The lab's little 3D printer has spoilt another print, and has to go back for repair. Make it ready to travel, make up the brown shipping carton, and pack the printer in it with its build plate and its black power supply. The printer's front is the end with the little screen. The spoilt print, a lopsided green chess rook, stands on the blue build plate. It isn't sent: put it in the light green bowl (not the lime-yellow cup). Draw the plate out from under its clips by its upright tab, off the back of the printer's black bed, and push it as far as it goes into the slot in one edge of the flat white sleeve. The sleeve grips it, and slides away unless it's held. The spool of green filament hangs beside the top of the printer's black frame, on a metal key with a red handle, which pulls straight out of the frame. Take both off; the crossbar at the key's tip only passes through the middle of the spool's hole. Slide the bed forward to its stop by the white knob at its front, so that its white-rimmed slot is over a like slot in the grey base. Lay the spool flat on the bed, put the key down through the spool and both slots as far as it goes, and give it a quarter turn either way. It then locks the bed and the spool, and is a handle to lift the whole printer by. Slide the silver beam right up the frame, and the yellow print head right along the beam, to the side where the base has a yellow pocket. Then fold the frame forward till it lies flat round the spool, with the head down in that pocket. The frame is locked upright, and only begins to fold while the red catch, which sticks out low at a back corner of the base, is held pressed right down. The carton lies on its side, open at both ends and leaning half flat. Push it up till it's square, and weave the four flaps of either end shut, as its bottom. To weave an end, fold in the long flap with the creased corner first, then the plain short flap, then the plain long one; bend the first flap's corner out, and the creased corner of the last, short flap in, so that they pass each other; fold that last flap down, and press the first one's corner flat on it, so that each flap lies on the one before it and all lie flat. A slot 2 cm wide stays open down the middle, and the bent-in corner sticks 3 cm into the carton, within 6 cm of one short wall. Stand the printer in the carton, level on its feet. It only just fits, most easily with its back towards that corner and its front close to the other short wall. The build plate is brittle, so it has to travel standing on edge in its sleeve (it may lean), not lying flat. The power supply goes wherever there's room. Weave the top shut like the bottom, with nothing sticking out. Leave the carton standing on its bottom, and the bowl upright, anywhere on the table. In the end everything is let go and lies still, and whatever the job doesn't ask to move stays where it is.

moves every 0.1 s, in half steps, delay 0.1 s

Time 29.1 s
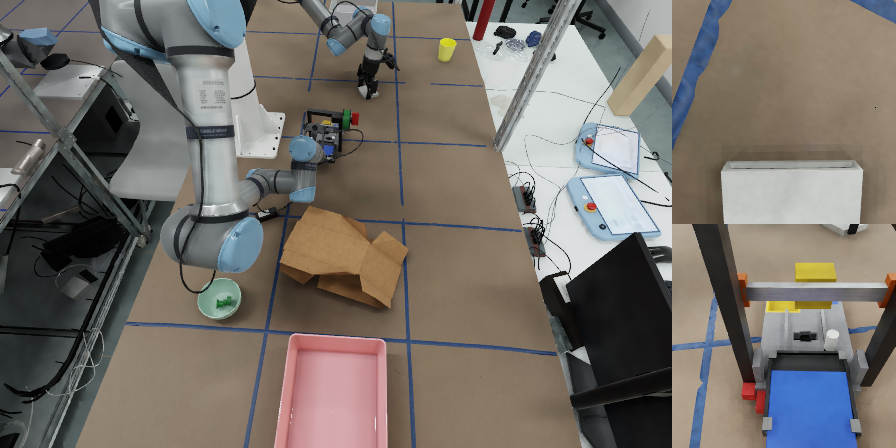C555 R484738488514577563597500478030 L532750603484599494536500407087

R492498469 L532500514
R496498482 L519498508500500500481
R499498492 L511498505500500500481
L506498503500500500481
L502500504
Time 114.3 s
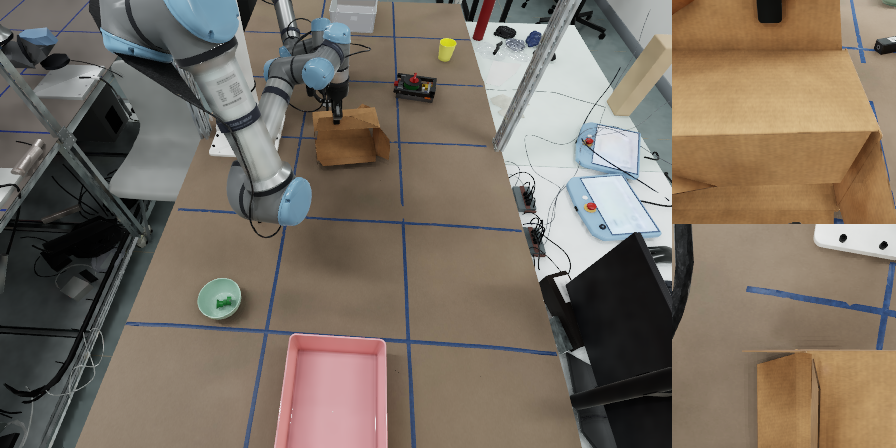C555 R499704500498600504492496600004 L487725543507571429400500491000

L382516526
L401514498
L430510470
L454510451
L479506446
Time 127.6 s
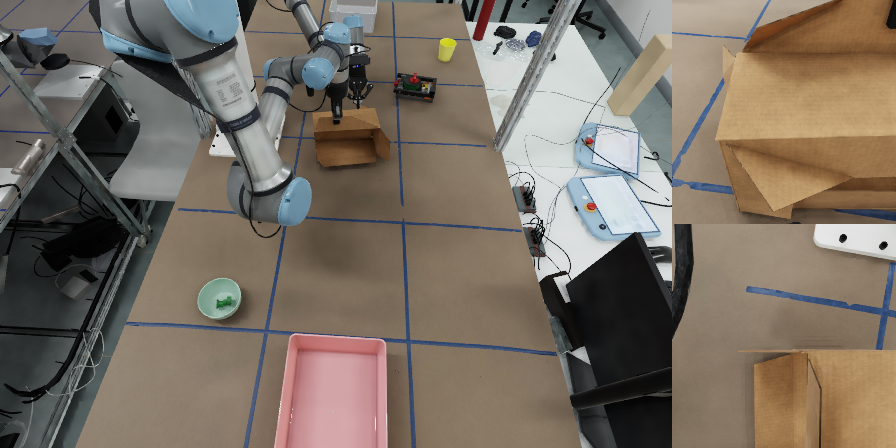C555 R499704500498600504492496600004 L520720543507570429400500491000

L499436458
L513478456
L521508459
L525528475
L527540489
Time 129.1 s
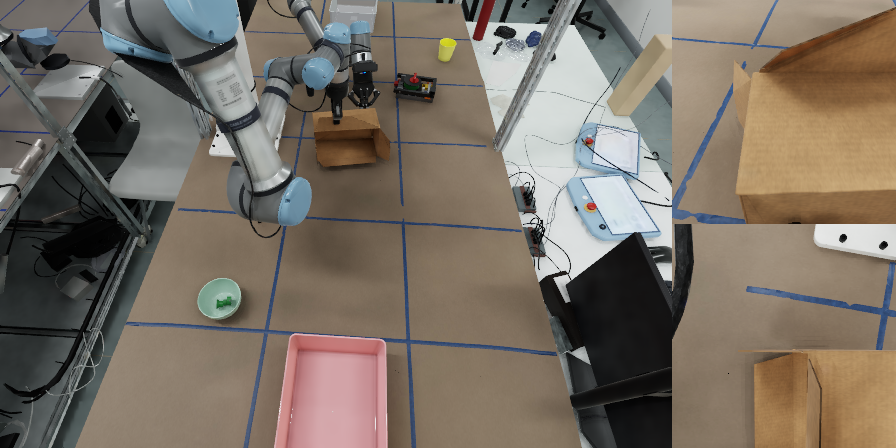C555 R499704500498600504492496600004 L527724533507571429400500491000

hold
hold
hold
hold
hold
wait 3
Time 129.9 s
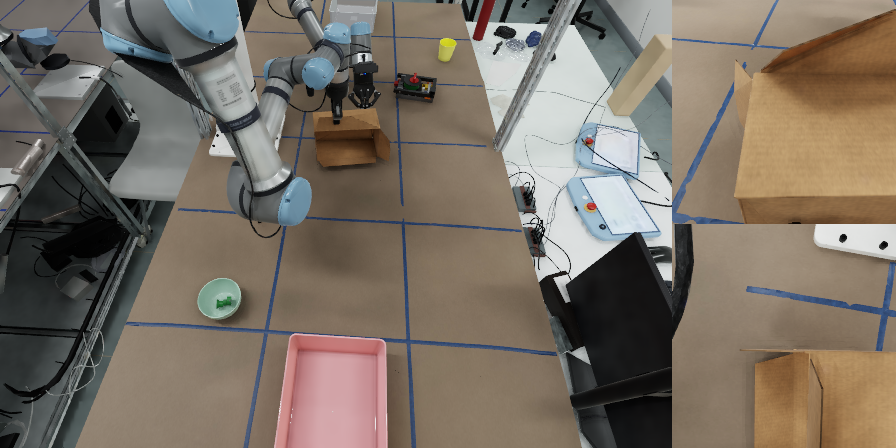C555 R499704500498600504492496600004 L528724532507570429400500491000

hold
L500502504
L500502504
L499502522
L497502543
L474498570
L450494589
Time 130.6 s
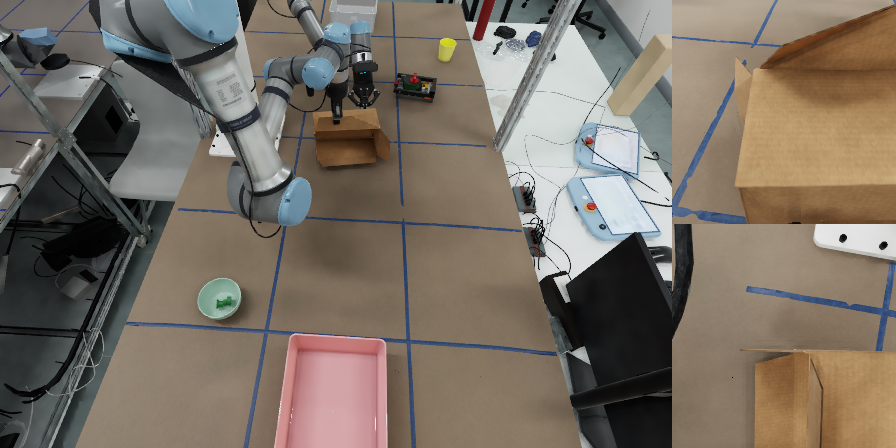C555 R499704500498600504492496600004 L527725536507571430400500491000

L415488609
L384484623
L372482622
L369480619
L389482598
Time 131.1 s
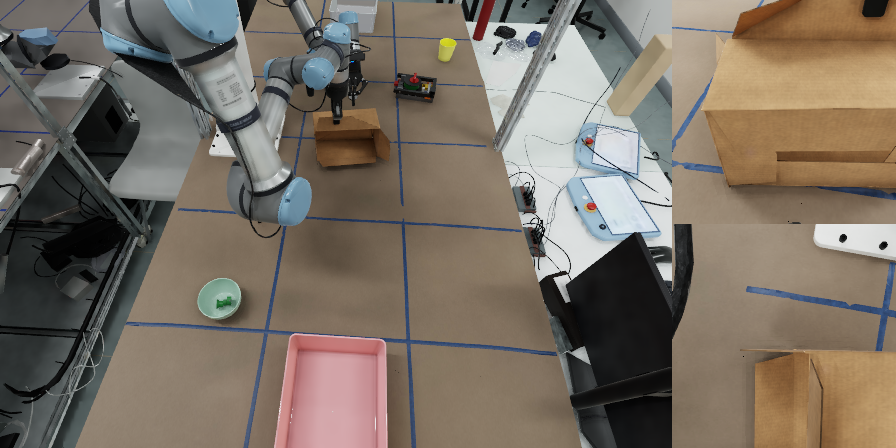C555 R499704500498600504492496600004 L512723553506571430400500491000

L409484578
L438488552
L461492529
L480496515
L489498505
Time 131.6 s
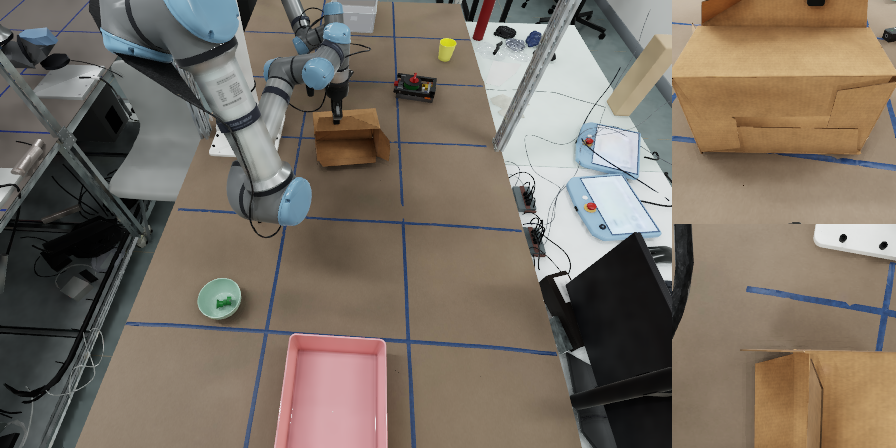C555 R499704500498600504492496600004 L502721563506571430400500491000

L494500501
hold
hold
hold
hold
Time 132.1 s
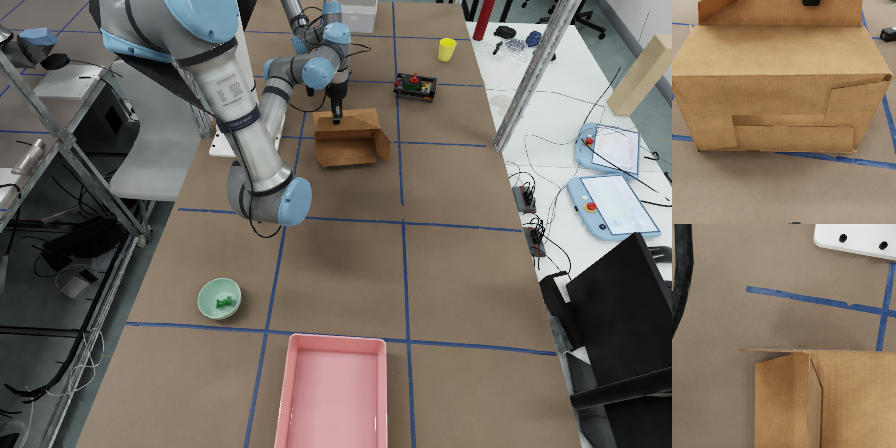C555 R499704500498600504492496600004 L501721563507570429400500491000

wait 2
L510486497506504499500
L515472494510508499500
L531442486520518500500
L540416481528526499500
R500484502492500499497 L553390473536534498500
R500466502486500500497 L561370470542540497500
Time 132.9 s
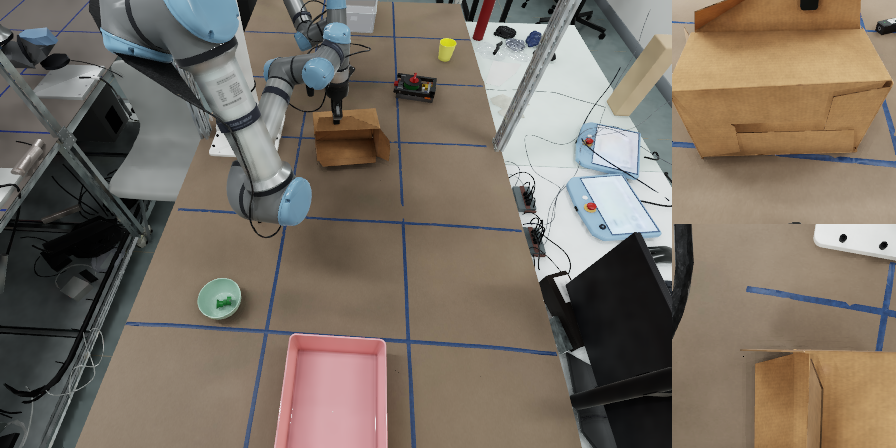C555 R499704500498600504492496600004 L505714561502577436400502499000

R505446505478500499497 L561366470542542499500
R505432509469496498497 L559366473542540499500
R518436514471482493497 L548386478534534500500
R530446516473468491497 L538406483528528501500
R545464519475456491497 L525434489518518500500
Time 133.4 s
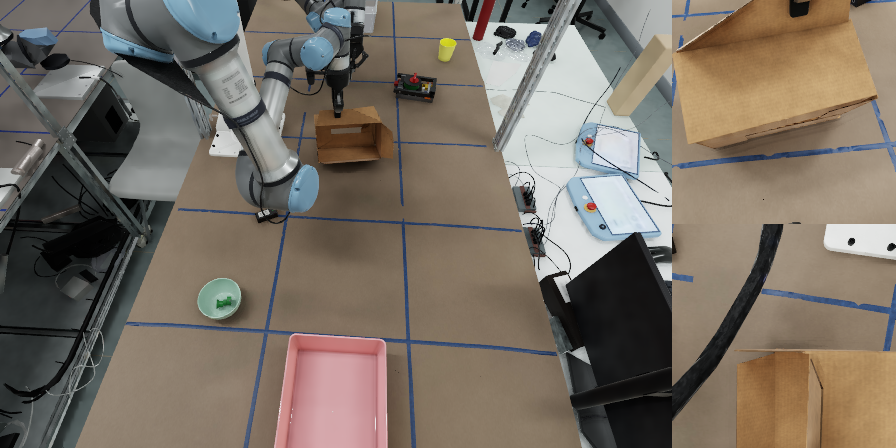C555 R501696501500600491488509599004 L514696557492589454402501519000

R555478519477448491497 L515458494510510501500
R561488521479444491497 L508476497504506501500
R563494522479440491497 L504486500
R565496522479440491497 L502492500
R565498522479440491497 L502494500
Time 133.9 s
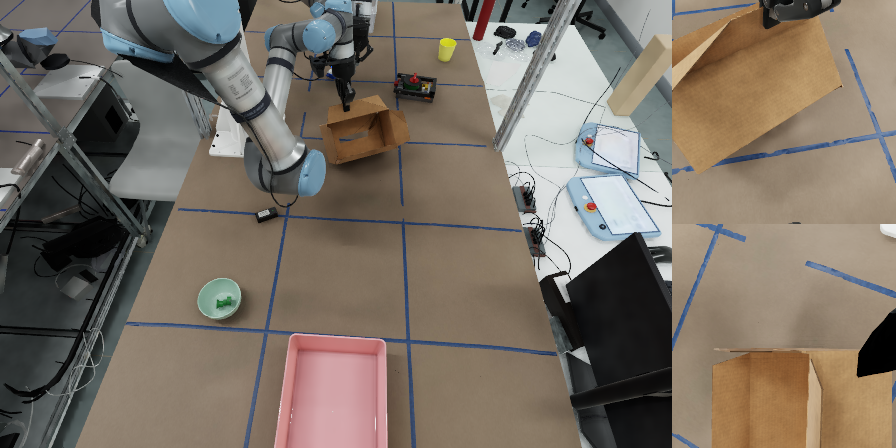C555 R510694504510598480462522590004 L515691556490590459403500524000

R567498524479440491497
R567498524479440491497
R570500526480440488497
R572500527482440486497
R574502529484442484497
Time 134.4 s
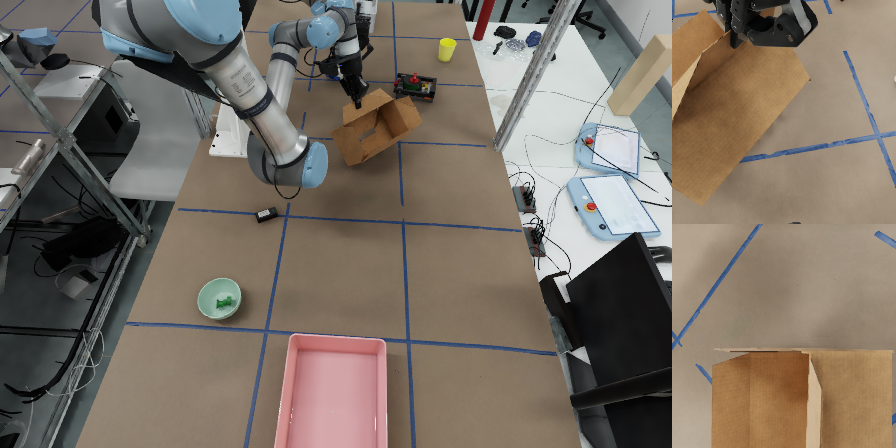C555 R519694507521595475440532573004 L516691556489590458403500524000

R576504529486442482497
R578504531488444481497
R578504531488444481497
R580506528488444481497
R580508528488446481497
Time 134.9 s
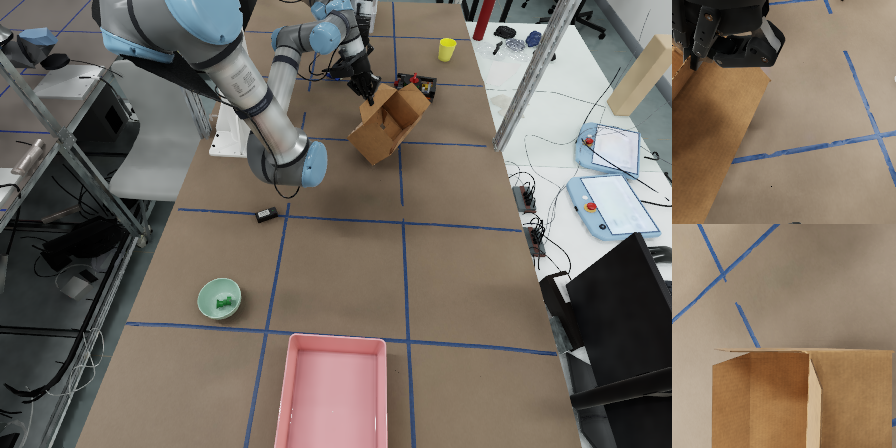C555 R532694512538590478424544548004 L516691556489590458403500524000

R566510526490448481497
R554512526490450481497
R515524524492462487497
R479534527495474491497
R447548527498486502497
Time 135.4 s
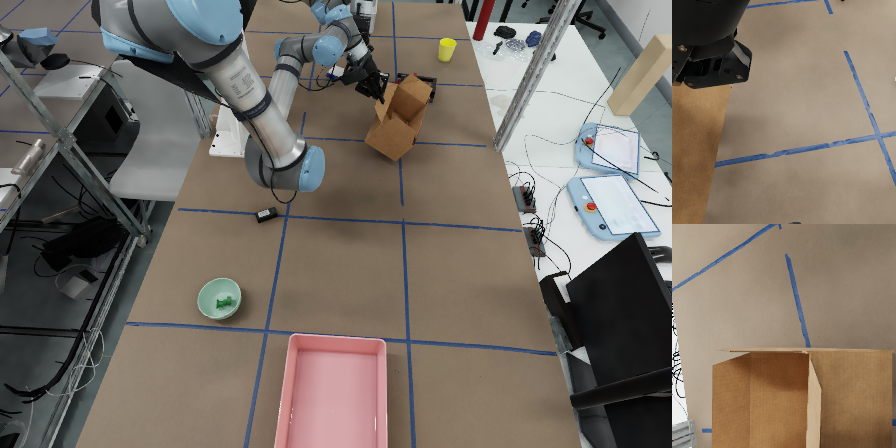C555 R540696516551585484419553526004 L516691556489590458403500524000

R425558527502494514497
R415564527505496524497
R408568525508498531497
R420564520508500533497
R431558516508500533497
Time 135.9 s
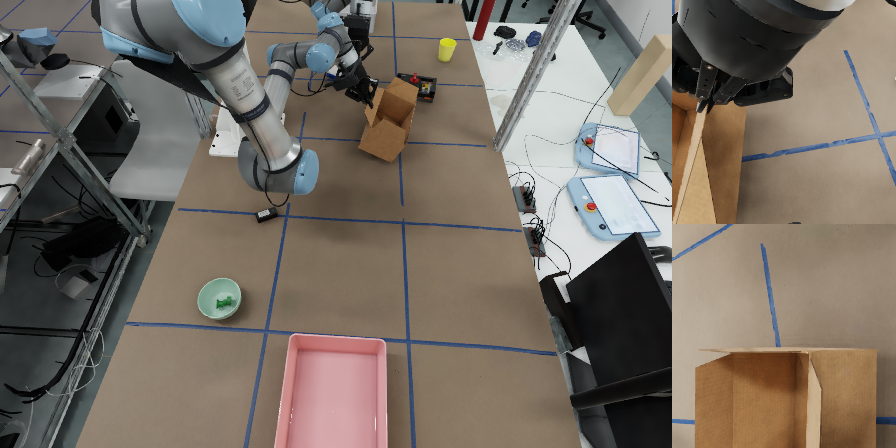C555 R528705520543589487414545524004 L516691556489590458403500524000

R445548513508500529497
R457540509507500525497
R472526505504500518497
R484516502503500512497
R492510501501500506497
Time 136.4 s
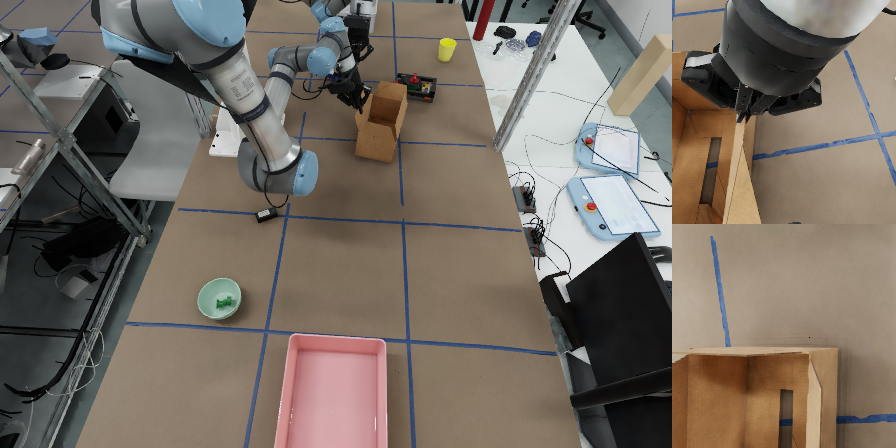C555 R521711521531595491409532525004 L516691556489590459403500524000

R496504499
hold
hold
hold
hold
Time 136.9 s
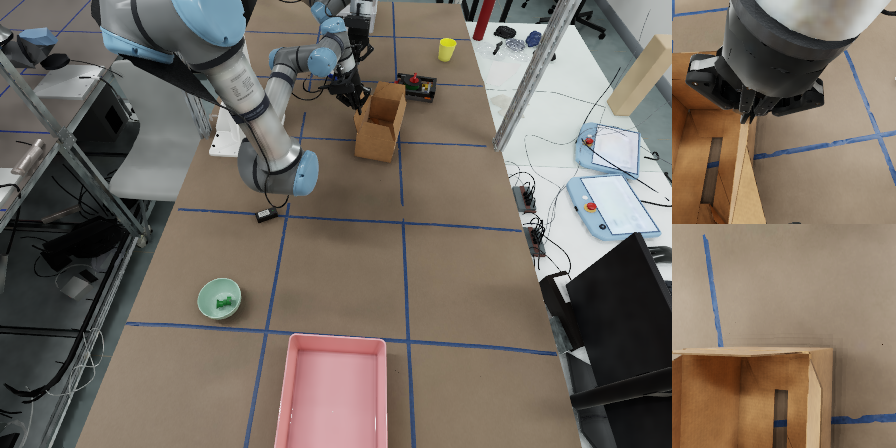C555 R521712521529595491408531525004 L516691556489590458403500524000

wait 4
L512504486
L527508475
L556518447
L580524426
L607532400
L626536380
L635540371
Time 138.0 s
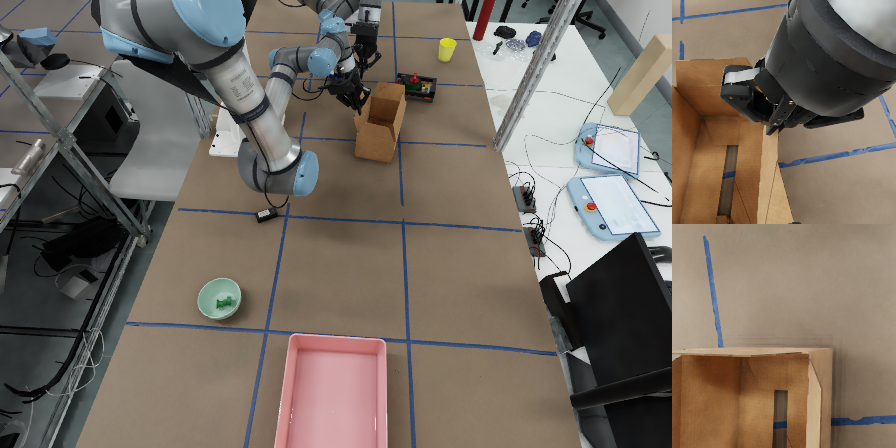C555 R521712521529595491408531525004 L524694547489590459403500524000

L641540366
L625550382
L607558400
L574574430
L547588456
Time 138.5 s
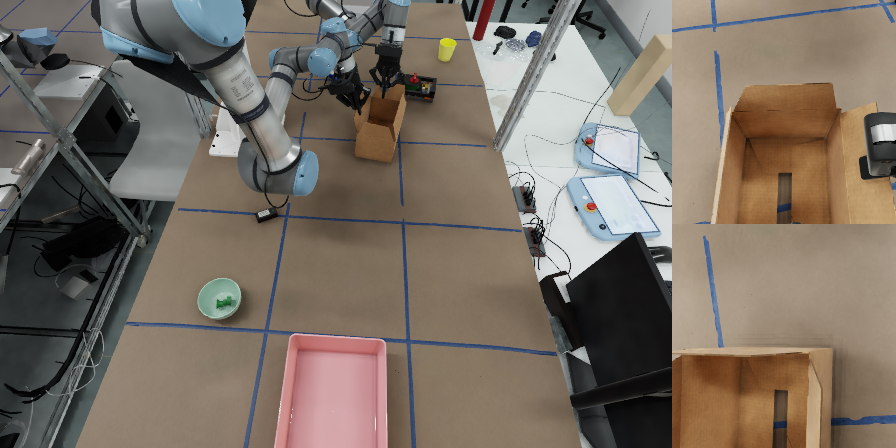C555 R521712521529595491408531525004 L545702528489590459403500524000

L533576474
L522562483
L532530484
L544504482
L558488481
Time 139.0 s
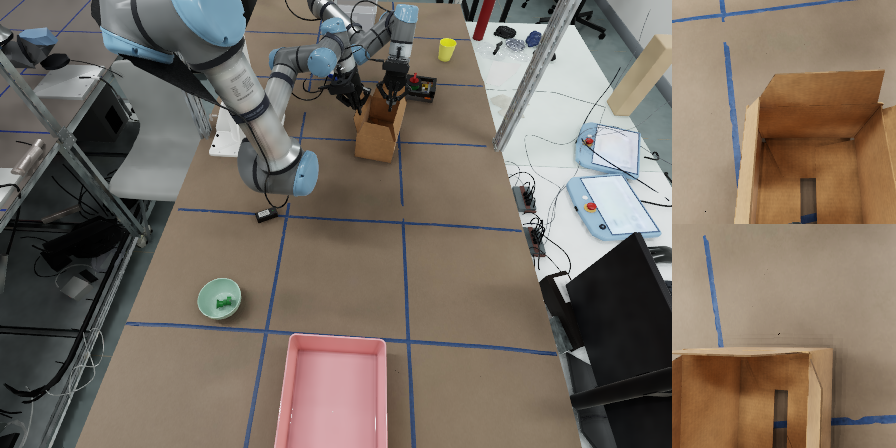C555 R521712521529595491408531525004 L549711525489590459403500524000

L570478479
L570480481
L568486482
L553490485
L535494490
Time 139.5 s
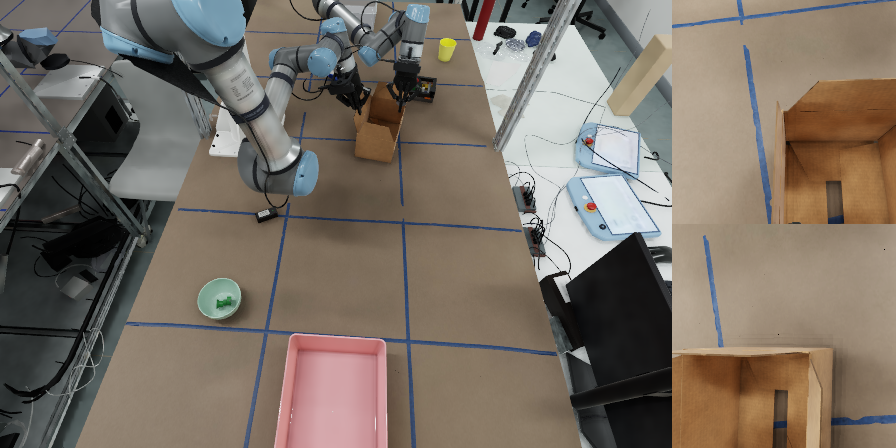C555 R521712521529595491408531525004 L559709522489590459403500524000

L521496493
L512498497
L508498499
L506498499
L504498500
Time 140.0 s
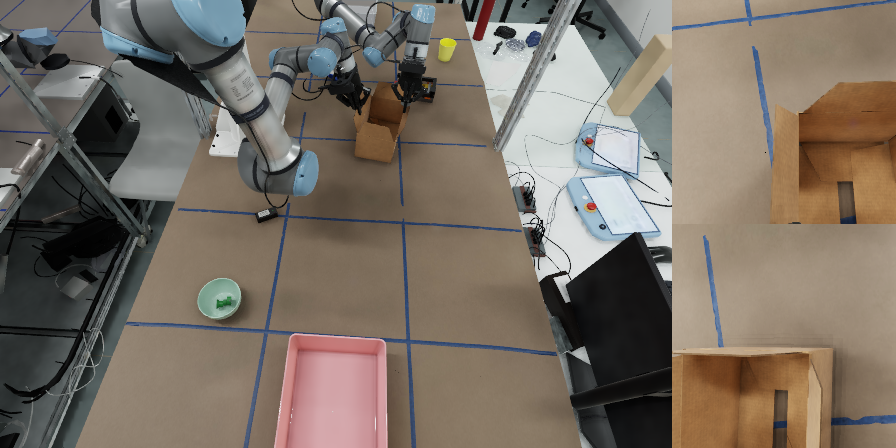C555 R521712521529595491408531525004 L561709521489590459403500524000

hold
hold
hold
hold
R500502500500500500530 L494478503
R500502500500500500530 L488458503
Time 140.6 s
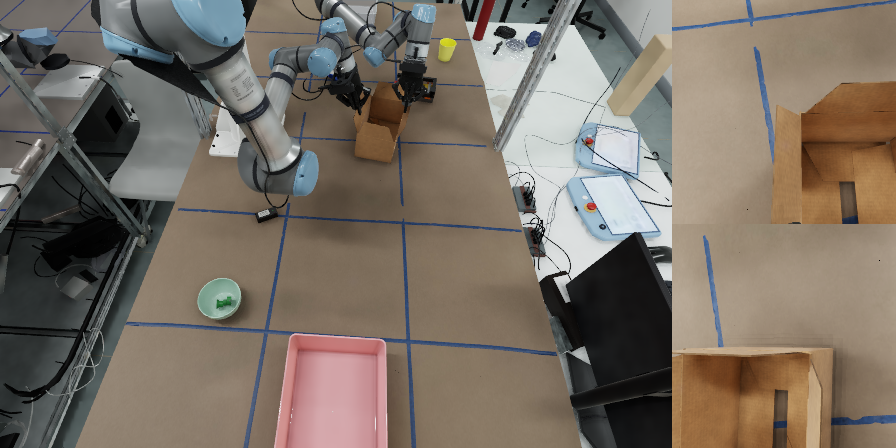C555 R521712521529595491408531525004 L562709521489590458403500524000

R500502500500500500530 L485440508502496500514
R500500500500500500530 L484432516504492501513
R494480503500500500521 L494438531508472503535
R488460503500500500505 L501448544513454506535
R476430505 L513460561519432510527
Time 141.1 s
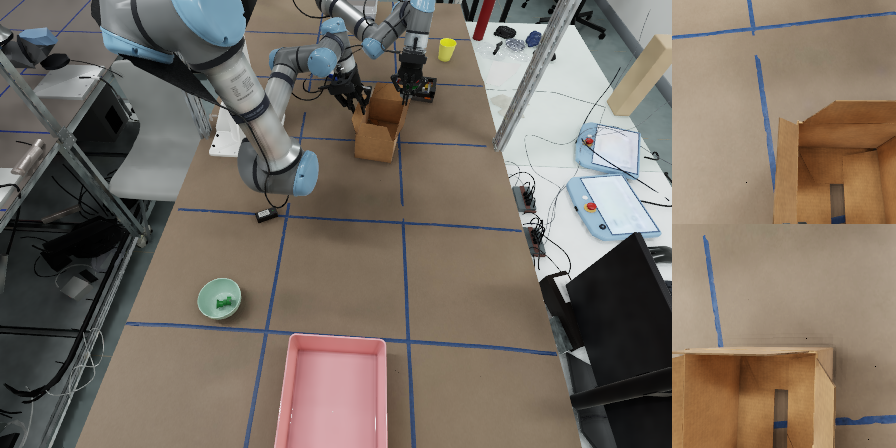C555 R521711521529595490408531525033 L560699522491591460402498518013

R468406506 L521470574524414513521
R454420485504506500519 L527478585528402515512
R442442467508510499519 L527484591528394517500
R423476431514520498519 L530490595530390516500
R407504399518526500519 L530496597530388516500
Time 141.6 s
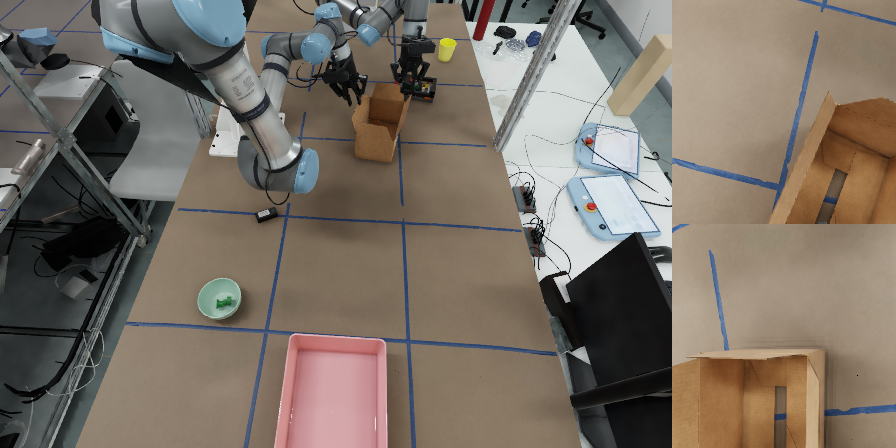C555 R515700519529595492409530529042 L563695533501595470405491471034

R390520374522532499509 L530502599530386516500
R380526358524536499500 L530506599530386516500
R373528348526538499500 L528510599532386516500
R370528345526540499500 L528514599532388518500
R370528343528540497500 L528516595528388517500
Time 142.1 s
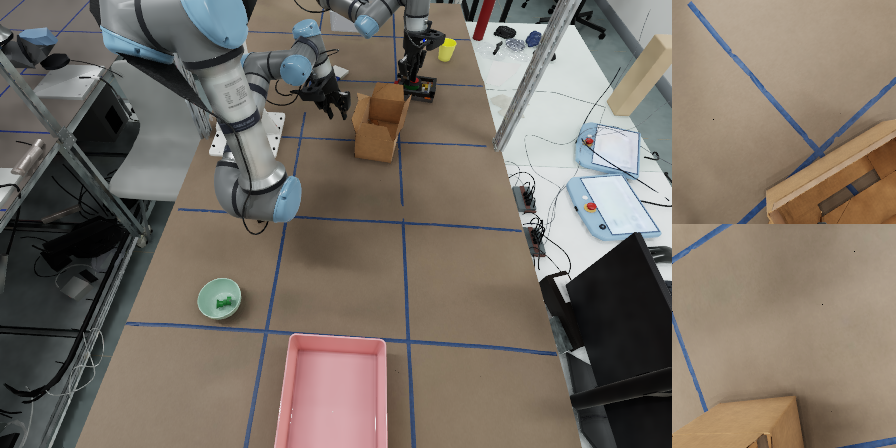C555 R498704499529596498416526548052 L568696548504599488439493421034

R368526341528540497500 L528518593526388515500
R368528341528540497500 L530524595518386512500
R370528341528540499500 L530526595513384508500
R370532343526540499500 L530528595507384505500
R372536342526540499500 L528532597504382503500
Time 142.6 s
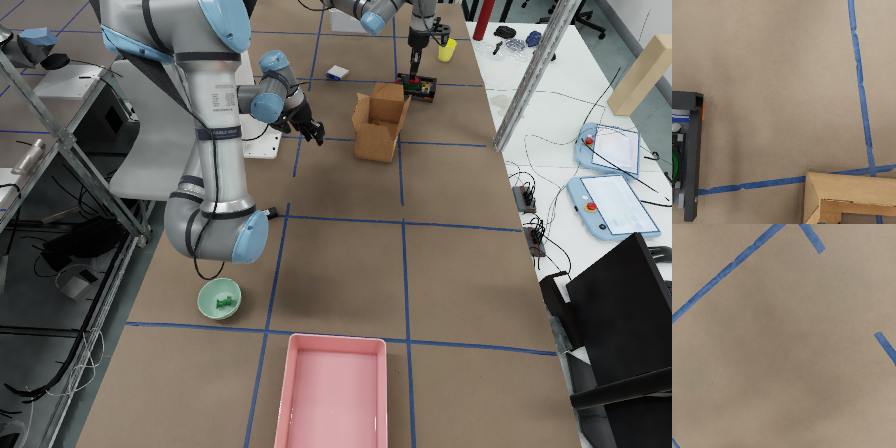C555 R478709475531595505429519568052 L573698561501600499494499400034

R372544344526540499500 L526532598502382502500
R374550344526540497500 L528532595500384500500
R376560346526538497500 L528532595500384500500
R377566348526538497500 L528532595500384500500
R388572357524534499500 L528530595500384500500
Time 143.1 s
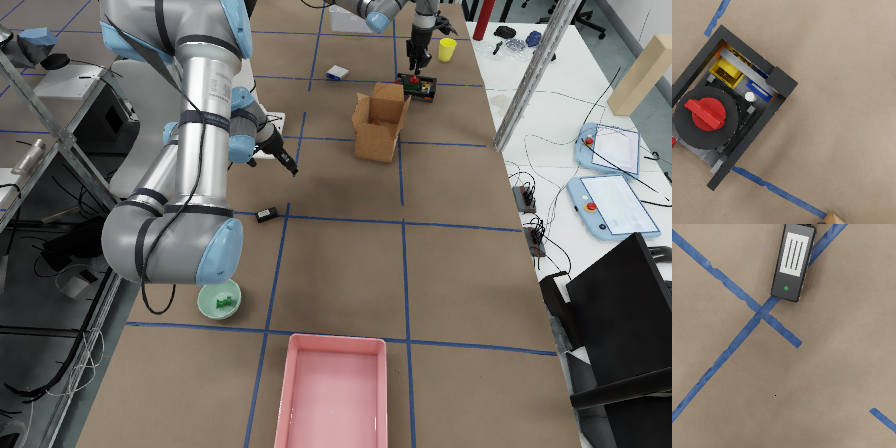C555 R458718452534593511445510583052 L577703575500600500552500415034

R397572368522532499500 L528528595500382502500
R418562393518526500500 L525526592500390502500
R435552413516520498500 L525522586500396502500
R459534443510514499500 L519518570500416500500
R476522465506508499500 L515514559500432500500
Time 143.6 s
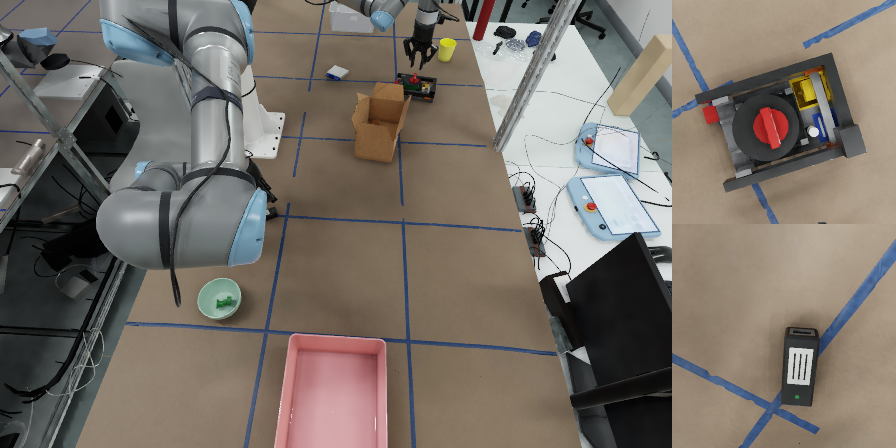C555 R445728436536592516458501591052 L581706588500600500590500457034

R487510479 L509510539502454500500
R495506489 L505506526502472500500
R497502494 L502506516500484502500
L501504510500492502500
L499504508
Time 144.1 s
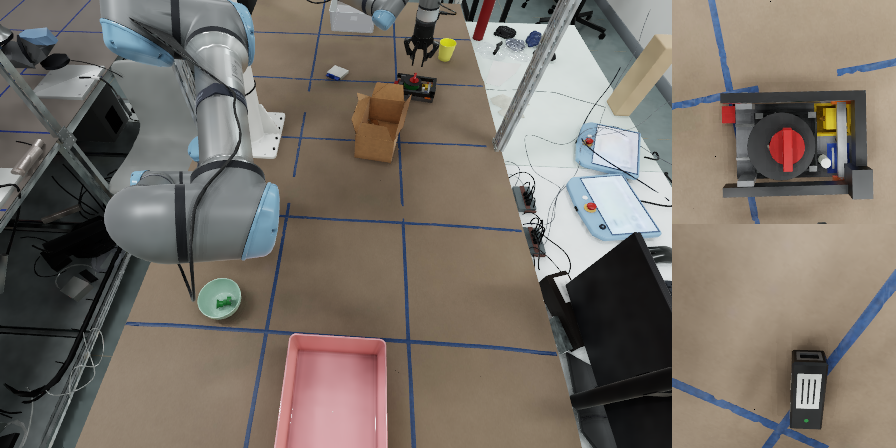C555 R443729433537592516459500591052 L583707593500600500597500475034

L499504506
L499504506
L499504504
hold
hold
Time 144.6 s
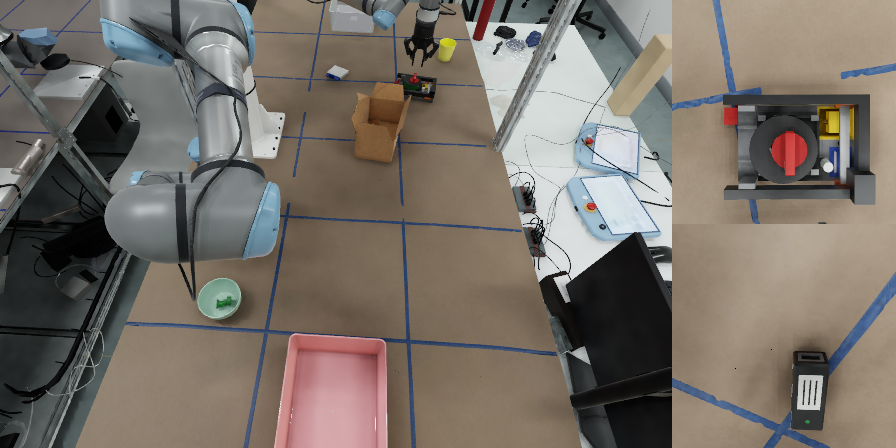C555 R443729433537592516459500591052 L582707593499600500597501476034

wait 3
R492512497 L503516510
R483524494 L505532522
R472546487502502500500 L511562541500502498500
R462566483 L513588559
R470574488 L513602557
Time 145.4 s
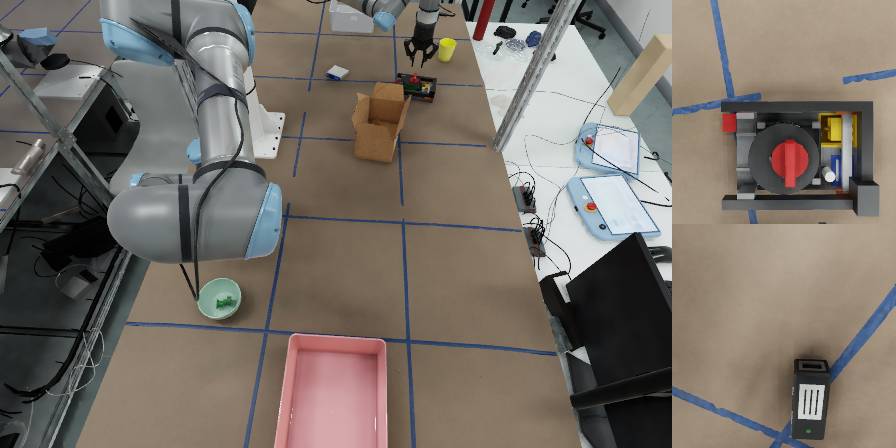C555 R441733432537592516459500591052 L583712597499600500597501476034

R483578492 L510608551
R496572499 L506598535
R506562503 L503586522
R509544505 L501562512
R506528503 L501540506
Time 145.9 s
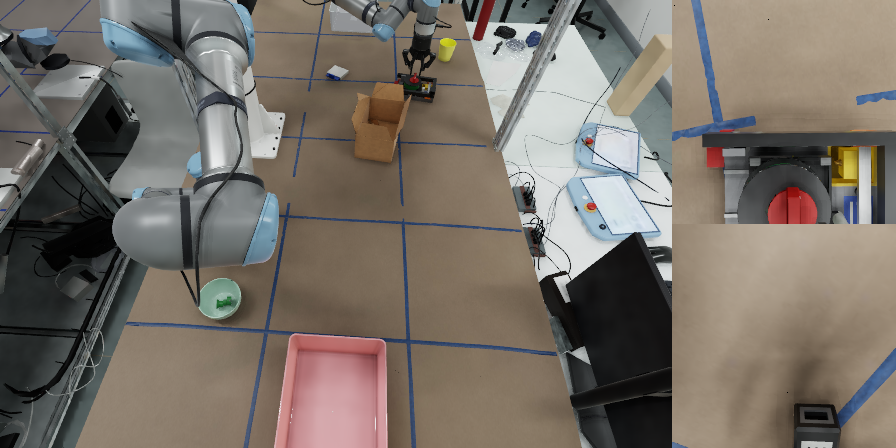C555 R439743431537591517460500592052 L585726603500600500597500475034

R504516503500500498460 L500524502502500498465
R502510502500500498460 L500514500502500498465
R500506502500500500460 L500508498502500498465
R500504500 L500506498
R500502500500500500460 L500502498500502500475
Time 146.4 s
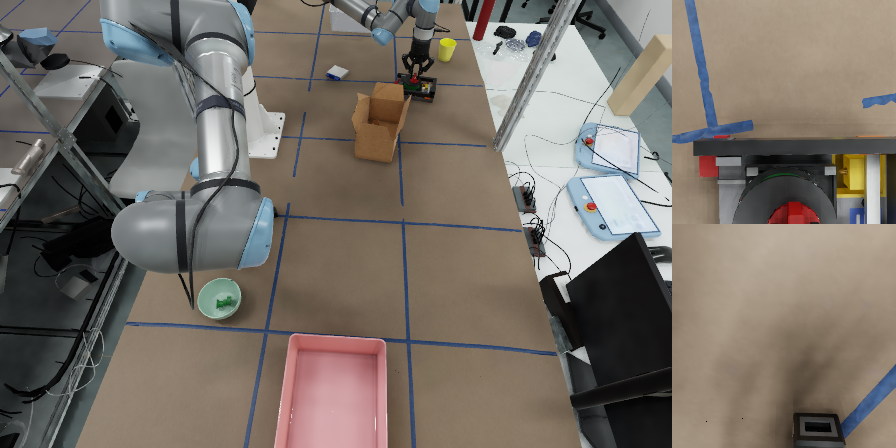C555 R440745432537591517460500592031 L585729603501600501597500476011

R500502500500500500470 L500500500500502500489
R500502500500500500470 L498500500500500500490
R500502498500500500470 L498500500500500500490
R500482498 L498482500
R500460498 L498462500
R511446505502508504490 L494438501500504500490
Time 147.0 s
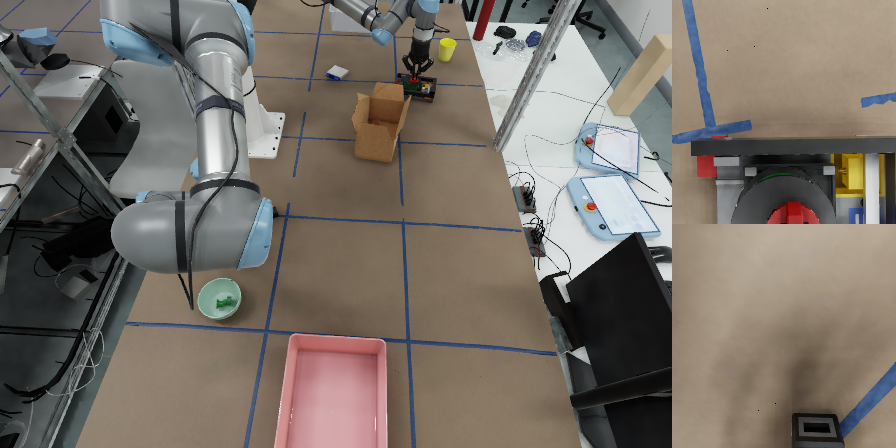C555 R440744432537591517460500592031 L585729603501600501597499475010

R524436513507516507490 L494418501498510500490
R550438528512532515490 L484392502498522500490
R573442539519546522490 L476372501498534500490
R595444551523558527490 L465358496498544500490
R608444561528566533490 L459348491498552500490
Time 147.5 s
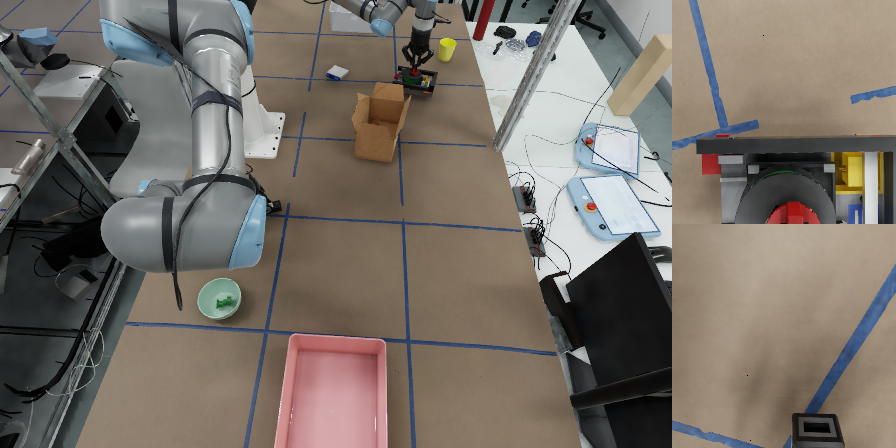C555 R446736435534593516474493596031 L582716604501600501594499465010

R617444566530572535490 L453346482498558500490
R621442568533574536490 L448348474498562500490
R625442569533574536490 L445354460500566500490
R626440571533576536490 L441360449500568500490
R628440571533576536490 L441370431498570500490
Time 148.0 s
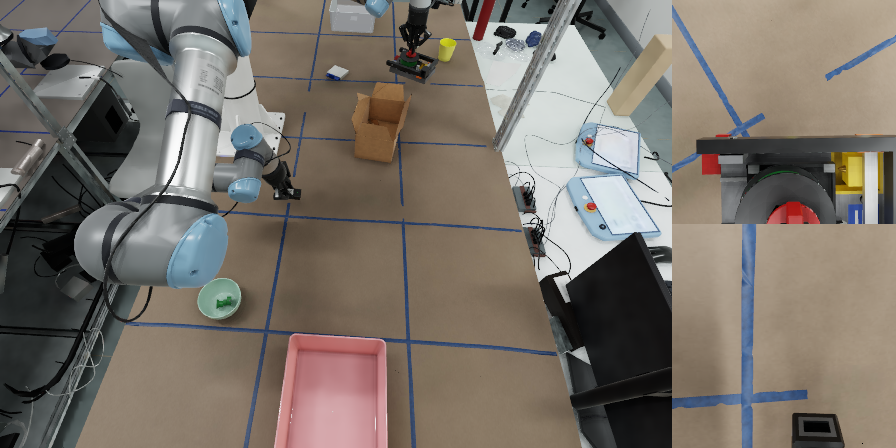C555 R464728445523595521514476596031 L575695600501600501578500438010

R627442569531576537490 L440380419498572500490
R627442569531576537490 L438396405498572500490
R627442567531576537490 L435408393498572500490
R625442567531576537490 L433426379498572500490
R625444567531576537490 L434438371498570500490
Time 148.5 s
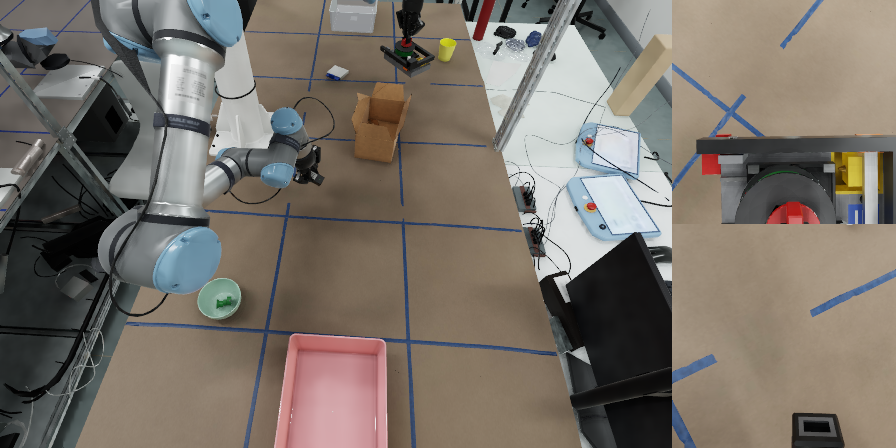C555 R484720456515595529555468577031 L565680587501600500551500414010

R625444569531576537490 L435454363498568500490
R627444569531576537490 L436466357500566500490
R627444569533576536490 L437480351500564500490
R627444567533576538490 L439488346500562500490
R627444567533576538490 L440500342500560500490
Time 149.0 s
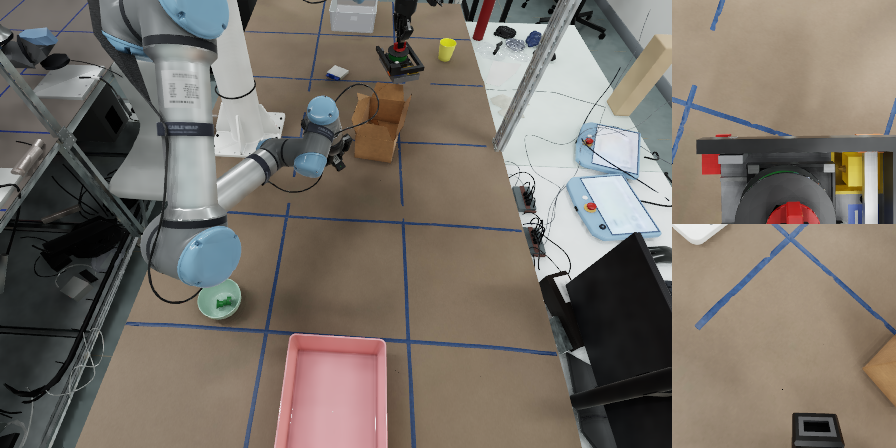C555 R503712466511591539586472543031 L556675566500600500518500402010

R625444567533576538490 L442508340498558500490
R625444569531576537490 L444518338498556500490
R625444569531576537490 L446524335498554500490
R617448564528570535490 L449528343498548500490
R610450559526566533490 L451530349498544500490
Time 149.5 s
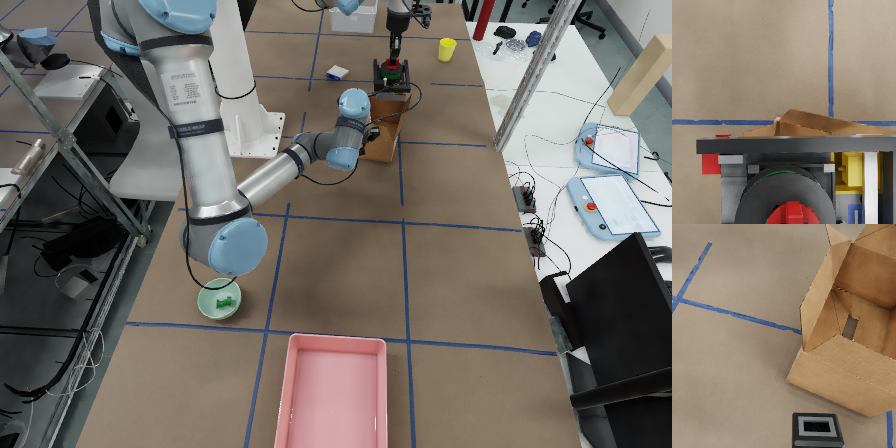C555 R520705475511587549599484506031 L548678545500600500492500400010

R588460548522554528490 L460524374498536500490
R571468538519542522490 L467520397498530498490
R547478524512528515490 L479510430500520498490
R528486515507518507490 L486504455500514498490
R515492508504510503490 L493498475500508500490
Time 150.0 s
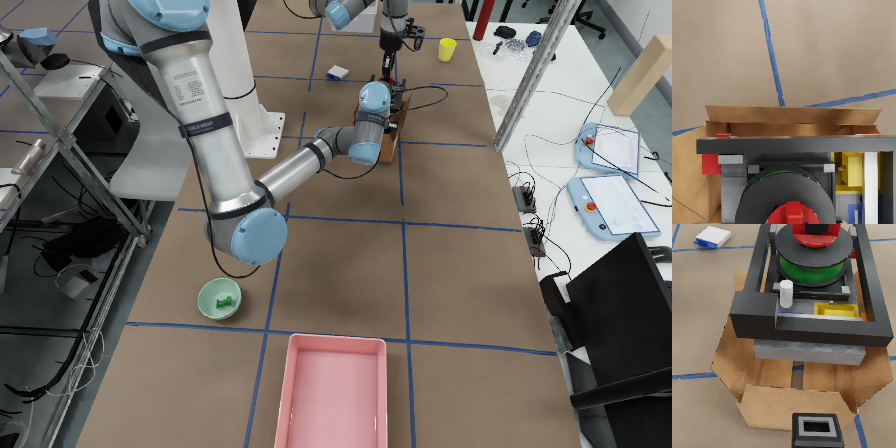C555 R534699482513583555597499478031 L542683527500600500473500404010

R506496503 L496494484
L499492490
L499492494
L500492496
L500494498
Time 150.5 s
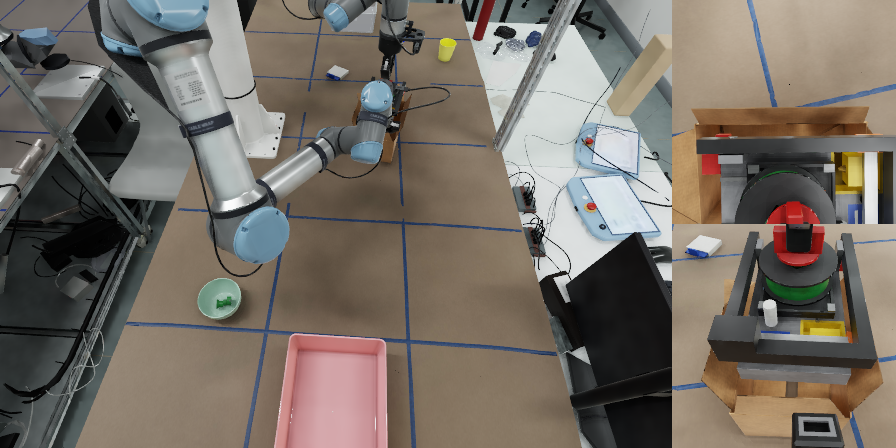C555 R535698483514582555597500475031 L542683525500600500471500404010

L500496500
hold
hold
hold
hold
